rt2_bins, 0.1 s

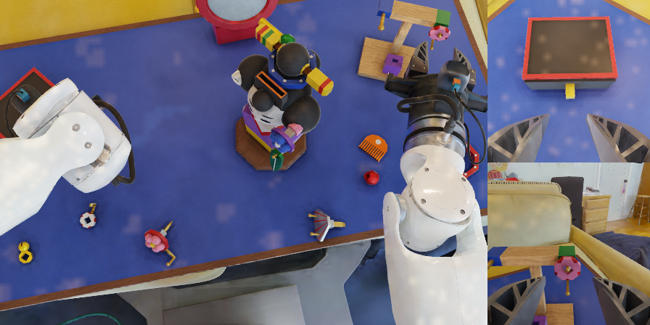R 455 -329 343, 89 -39 -25, -40 -91 0, 41. L 422 265 300, 41 34 -85, 64 -76 0, 33. Camera 78 31 1036, 34 -5 -94, -15 -99 0

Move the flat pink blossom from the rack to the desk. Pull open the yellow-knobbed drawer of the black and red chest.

0 135 125 126 127 128 128 128 132 132 121 124 133 130 153
